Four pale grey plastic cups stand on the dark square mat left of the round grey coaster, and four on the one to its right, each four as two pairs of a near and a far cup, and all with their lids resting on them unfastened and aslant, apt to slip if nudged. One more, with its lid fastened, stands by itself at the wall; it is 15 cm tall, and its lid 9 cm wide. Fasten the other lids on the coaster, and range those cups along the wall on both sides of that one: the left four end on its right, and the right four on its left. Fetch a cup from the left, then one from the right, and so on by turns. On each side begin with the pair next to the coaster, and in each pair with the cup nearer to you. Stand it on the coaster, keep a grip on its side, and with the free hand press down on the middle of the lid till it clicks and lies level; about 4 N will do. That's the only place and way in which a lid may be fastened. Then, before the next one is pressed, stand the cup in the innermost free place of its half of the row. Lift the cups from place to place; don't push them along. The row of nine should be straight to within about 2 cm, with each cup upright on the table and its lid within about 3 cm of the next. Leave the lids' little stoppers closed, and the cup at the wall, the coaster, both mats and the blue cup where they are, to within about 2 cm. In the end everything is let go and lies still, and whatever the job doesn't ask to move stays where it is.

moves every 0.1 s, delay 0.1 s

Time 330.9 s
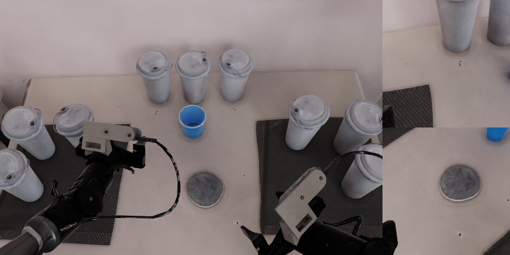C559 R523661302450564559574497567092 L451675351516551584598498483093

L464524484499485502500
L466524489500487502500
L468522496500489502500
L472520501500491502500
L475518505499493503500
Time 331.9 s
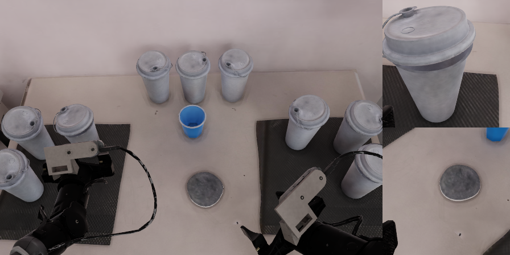C559 R523661302450564559574497567092 L430680346492545589599496511093

L491519504496499504500
L491520504496499504500
L491520504496499504500
L494519503496499504500
L496518502496500504500
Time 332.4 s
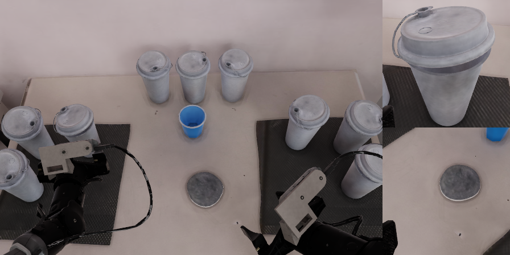C559 R523661302450564559574497567092 L426681347489544589599496514093

L498518501496500504500
L499518501496500504500
L499517501496501504500
L500517501496501503500
L501514500496501502500
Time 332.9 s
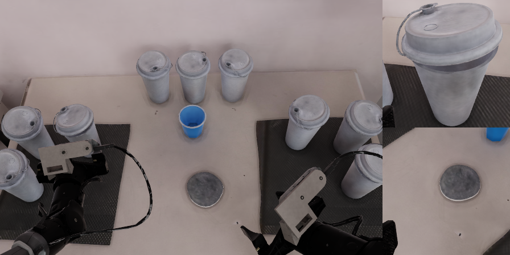C559 R523661302450564559574497567092 L425682347488545588599498515093

L500509500
L500504500
hold
hold
hold
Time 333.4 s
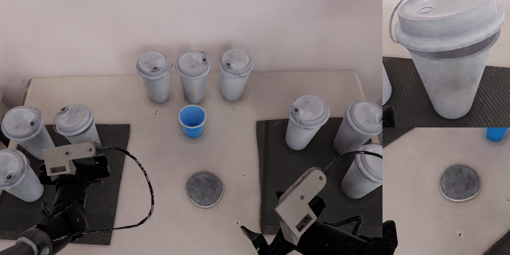C559 R523661302450564559574497567092 L425685347488547587599499514093

hold
L499503506502500500500
L497506511503500500500
L494512522506499499500
L493513528507499499500
L495507525507499498500
L496501524508499498500
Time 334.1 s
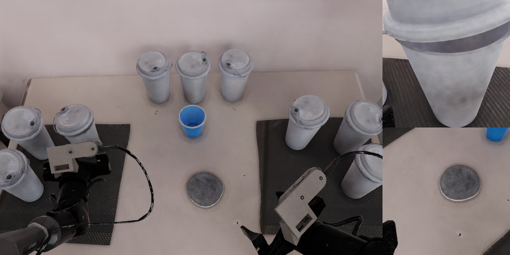C559 R523661302450564559574497567092 L424692352487545588599500514093

L496499523507498498500
L495498522507498498500
L495496519506498498500
L495494516506498498500
L496492512505498498500
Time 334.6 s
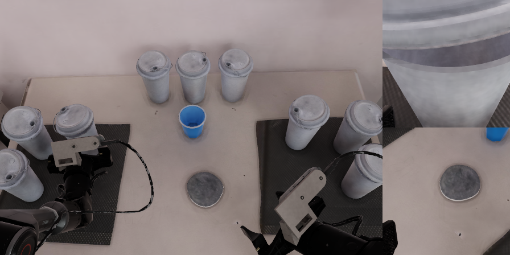C559 R523661302450564559574497567093 L423696359487542590599499514093

L496491511505498498500
L496491511505498499500
L496491512506498499500
L496491513506498499500
L496490512506498498500
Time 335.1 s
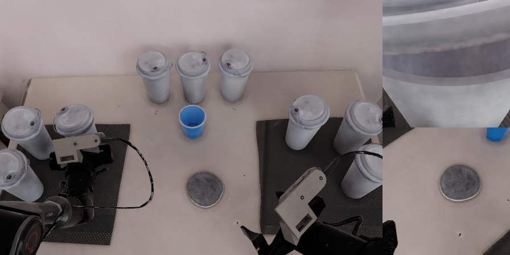C559 R523661302450564559574497567093 L422698362487540591599499514093

L496488509505498498500
L497487506505498498500
L497486505504498498500
L497487505504498498500
L497487505504498499500
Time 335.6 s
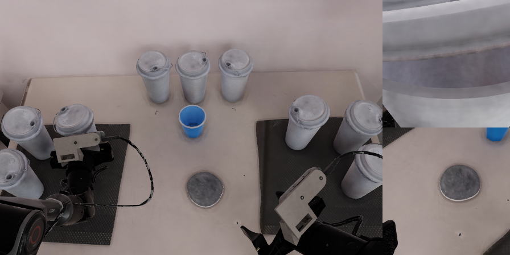C559 R523661302450564559574497567093 L422698364487539591599498515093

L497488504504499499500
L498490502503499499500
L498492501
L500495501
L500497501
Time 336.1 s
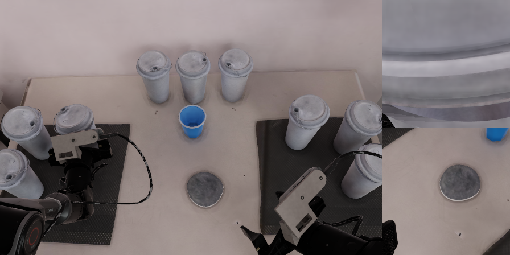C559 R523661302450564559574497567093 L422696365487537592599497515093

hold
hold
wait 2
R500500500500500500495 L500500500500500500495
R500500500500500500495 L500500500500500500495
R500500500500500500492 L500500500500500500492
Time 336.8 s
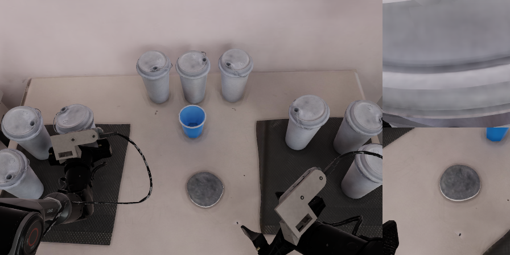C559 R523661302450564559574497567090 L422695365487536592599497515090

R500500500500500500492 L500500500500500500492
R500500500500500500492 L500500500500500500492
R500500500500500500492 L500500500500500500492
R500500500500500500492 L500500500500500500492
R500500500500500500492 L500500500500500500492
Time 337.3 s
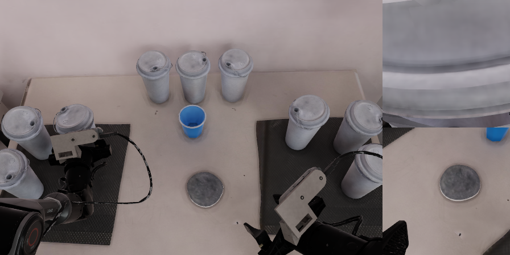C559 R523661302450564559574497567075 L422695365487536592599497515076

R500500500500500500492 L501494499500500500492
R500500500500500500492 L502488499500501500492
R500500500500500500492 L509486497499504500492
R500500500500500500492 L515487494498507501495
R500500500500500500492 L527491490498513502495
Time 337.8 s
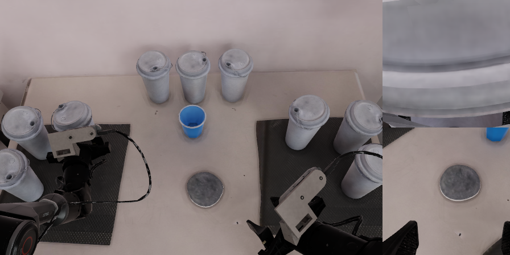C559 R523661302450564559574497567060 L422690365488535593599495515069

R500500500500500500492 L537494485498518502506
R500500500500500500492 L545499482497522503500
R500500500500500500492 L549501480497523502500
R500500500500500500492 L539504484497518502500
R500500500500500500492 L538505483497518501500
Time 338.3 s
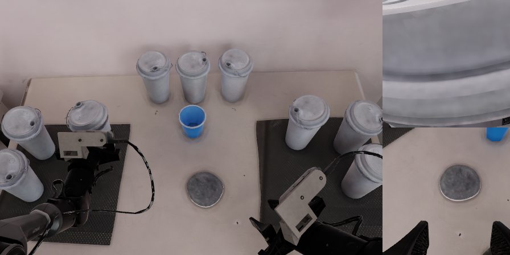C559 R523661302450564559574497567045 L436685360509534594600496492069

R500500500500500500492 L540505482497519501500
R500500500500500500492 L534506484497516501500
R500500500500500500492 L537506483497518502500
R500500500500500500492 L539506482497519502500
R500500500500500500492 L533507484497515501500
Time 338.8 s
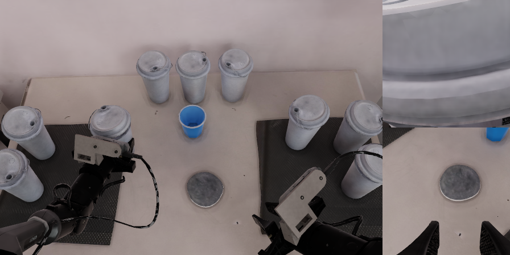C559 R523661302450564559574497567030 L449684356530534589595497469069

R500500500500500500492 L536507483497516501500
R500500500500500500492 L538507482497517501500
R500500500500500500492 L532506484497515501500
R500500500500500500492 L534505484498516501500
R500500500500500500493 L538503484499518501500
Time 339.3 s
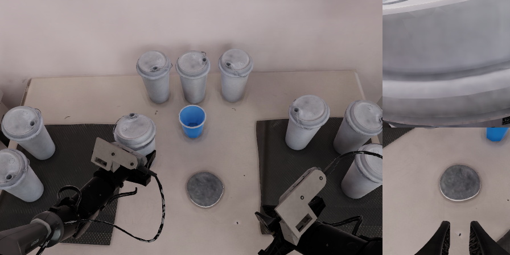C559 R523661302450564559574497567015 L463684350549536579586498448069

R500500500500500500494 L532502487499515500500
R500500500500500500495 L535502486499516500500
R500500500500500500495 L538504485498517500500
R500500500500500500495 L531505488498513500500
L532508488498514500500
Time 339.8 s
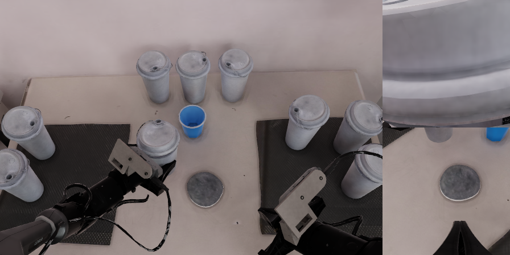C559 R523661302450564559574497567001 L477682344566535566571499430069

L534509487498515500500
R496499506498501501500 L537509486498517500500
R491498511496502502500 L538509485498517500500
R483494521494501503506 L533511487497515500500
R476491528493501504500 L529512488497513500500
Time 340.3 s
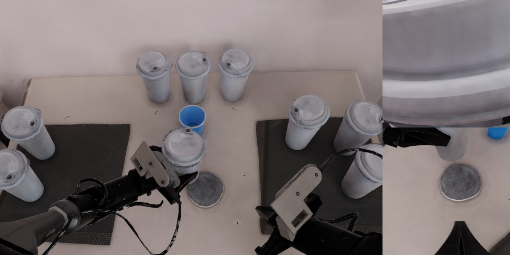C559 R522661304451566557575498566000 L491682339580534549553500415069

R480491523496501503500 L520511493497508500500
R479491524496501503500 L516513494497505500500
R478491526495501503500 L515516496497505500500
R476490530494501503500 L512519497497503500500
R476490528494500503500 L509521498
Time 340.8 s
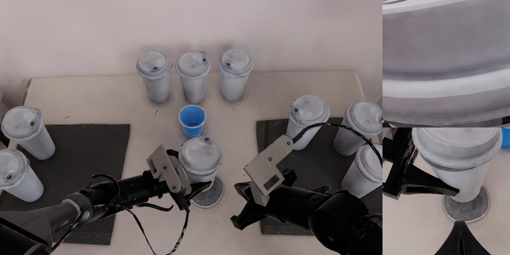C559 R512661315450570551575505565000 L499685335586535537540499409069

R478493524494500502500 L505519500
R480494522494500502500 L502517502
R483495519495500502500 L500512503
R486495516495500502500 L500509502
R492493508497500502500 L500507502
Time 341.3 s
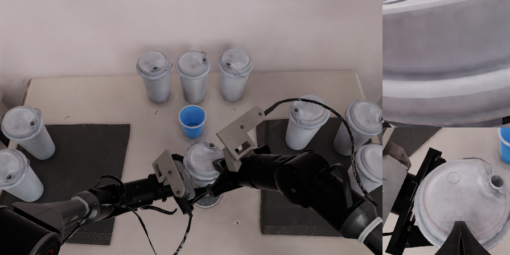C559 R503661327450574546576511565000 L500690334587535535538499407069

R493493505497500503500 L500507502
R494492504498500503500 L500507501
R495492504498500503500 L500507501
R496491503498501503500 L499505501
R497490502498501503500 L499504500
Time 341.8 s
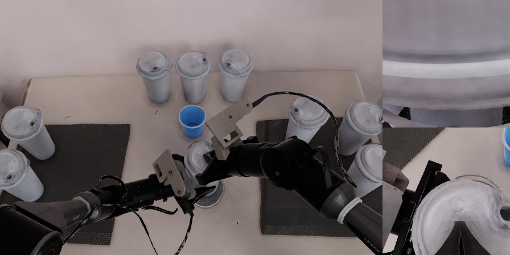C559 R499663332450575543576513564000 L500690335586535536539498408069

R497489502498501503500 L499503499
R499489500498501503500 L500503499
R499489499497502504500 L500502499
R499489499497502504500
R500488498498502504500
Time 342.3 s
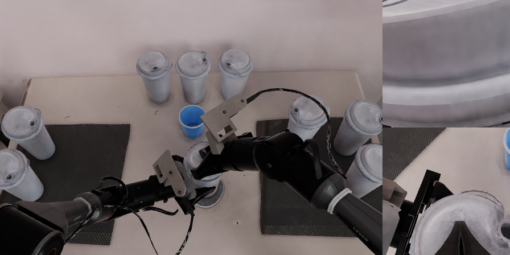C559 R497664335451576542576514563000 L500691334586536537540497408069

R501487496498502504500
R502487495499501503500
R503487495499501503500
R503487494499501503500
R503487494499501503500
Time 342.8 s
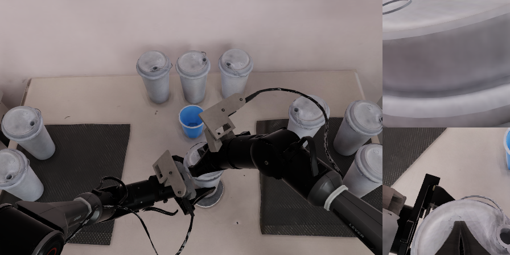C559 R496665335451576542577516562000 L500692334586536537540497408069

R503487495500500503500
R502489496
R501492498
R500496499
hold
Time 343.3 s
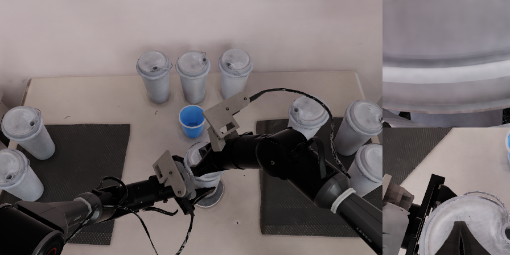C559 R497662334449575542577518561000 L500692334586536537540497408069

hold
hold
R501504502500501500500 L500502500
R502508504 L500505500
R502513504 L500507500
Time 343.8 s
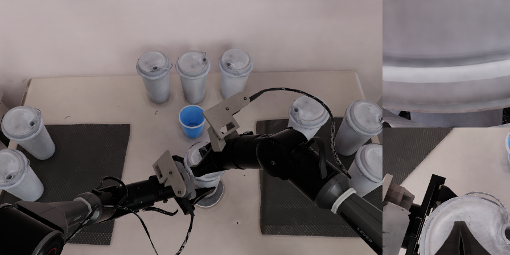C559 R497662334449575542577518562000 L500692334586536537540497408069

R501518503 L500508500
R500520502 L500506500
R499520502 L501503499
R499520502 L501501499
R499520502
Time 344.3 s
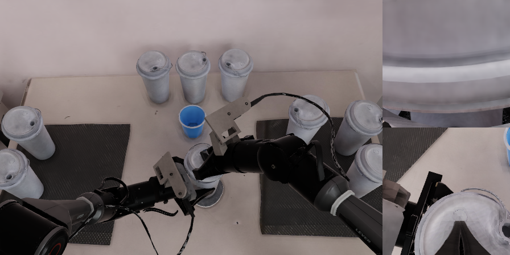C559 R497666334448574542577518562000 L500694335585537537540498409069

R499520502
R500521501 L501501498
R501521500498501498500 L500501498
R501520499497501498500
R502519498496501497500
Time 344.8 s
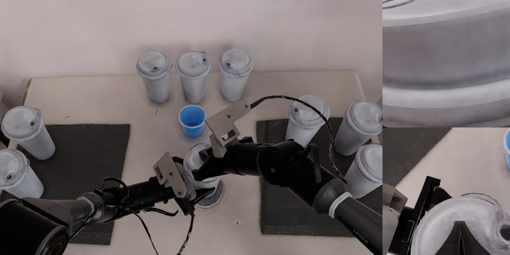C559 R497667335447572545577518562000 L500694335586536537541497409069

R502519497496500497500
R502519497495500497500
R502519497496500497500
R502518497496500497500
R501514497497500497500
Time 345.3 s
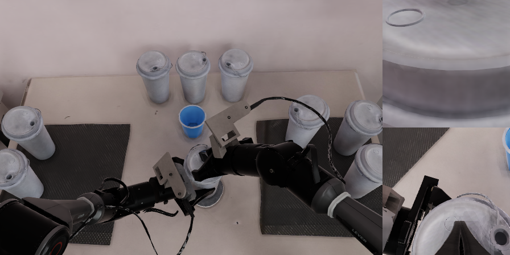C559 R497668336447572545577518561000 L500694335586536537541497409069

R501503496496499497500
R501495496497499498500
R501490496497499498500
R501486497
R501485498
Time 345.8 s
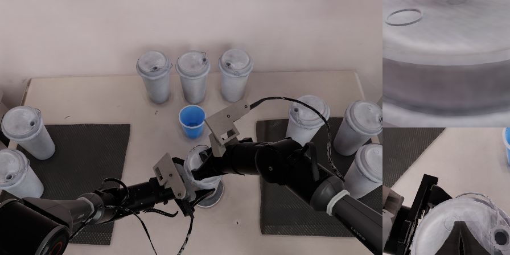C559 R497668335448574543578519560000 L500694334586535537540497408069

R500483499
R500480501
R499478502503500501500
R499475503504500502500
R498472504505500502500
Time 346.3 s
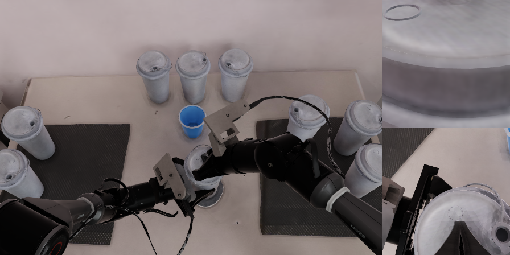C559 R498668334451578539578519560000 L500694334586535536540497408069

R498471505505500503500
R497473505505500503500
R497476505506500504500
R497478505506500504500
R497478505506500504500
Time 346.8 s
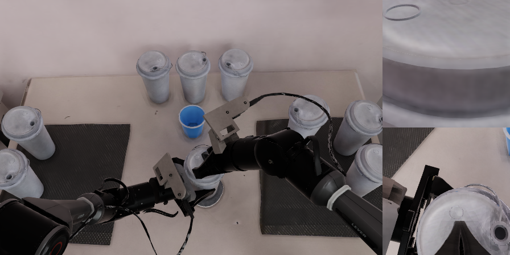C559 R498667334451579538578519560000 L500694334586535536540497408069

R497478505506500504500
R498480504505500503500
R499484503504500503500
R499489502503500502500
R499494501
R499497501
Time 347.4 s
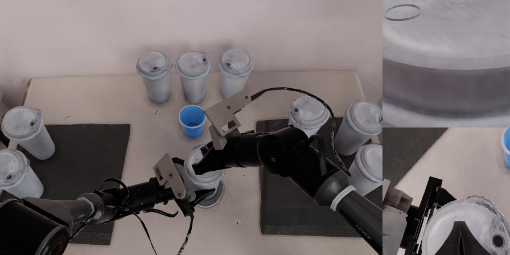C559 R498662335450576541577518561000 L500694334586535536540497408069

hold
hold
hold
hold
R500500499500500500540 L500500500501501500525
R500500499500500500540 L500500500501501500525
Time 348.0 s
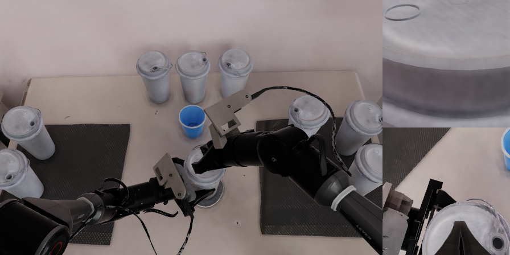C559 R497662335449575542577518561006 L500694334586536537540497408074

R500500499500500500540 L501499500501501500515
R500501499500500500540 L502497500
R500501500500500500540 L495494497
R500501499500500500531 L488492494
R500502499500500500514 L477486488500499499500
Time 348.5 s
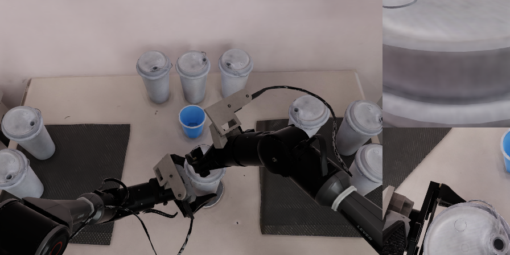C559 R497661335449575542577518561084 L499695334586537536539497408093

L469479483500498499500
R500502499 L472479484
L475476481499495501500
L478474477497491504500
L482480481496490504500
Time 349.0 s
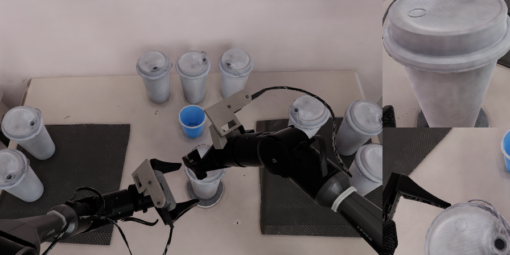C559 R497661335449575543577518561092 L489687328584538539543499410093

R502502498501499498500 L485483479495486505500
R505502495502498496500 L488484474494483506500
R504502496502498496500 L491489479494486504500
R510506490502498494500 L491490480493484503500
R515510484502498491500 L492490477493483503500
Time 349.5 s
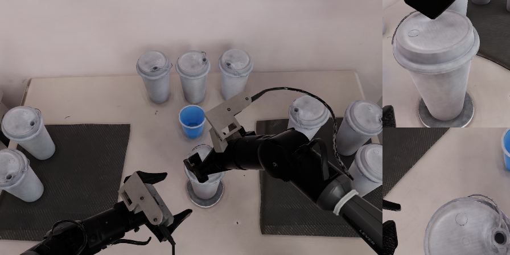C559 R498662334450575543577515562092 L484677318573544551557501418093

R517513481502497490500 L489488475492484504500
R518515482502498489500 L484489478492487506500
R516516484501498490500 L481490483491491507500
R514516486500498491500 L484487489492494508500
R510512492500499494500 L489491494495497506500
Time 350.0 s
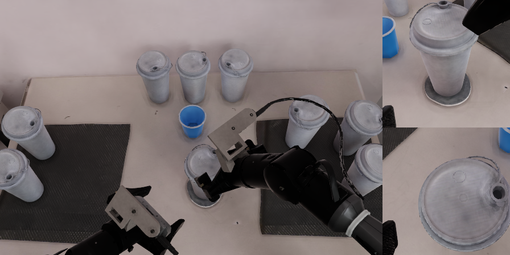C559 R503666326457579544575505565092 L478670310560552560571498430093

R509511494500499494500 L491493496496499506500
R508510494500499494500 L493495497496500506500
R507510495500499495500 L493494499497500506500
R506509496500498495500 L494495500497499505500
R506509497500498495500 L494496501498499505500
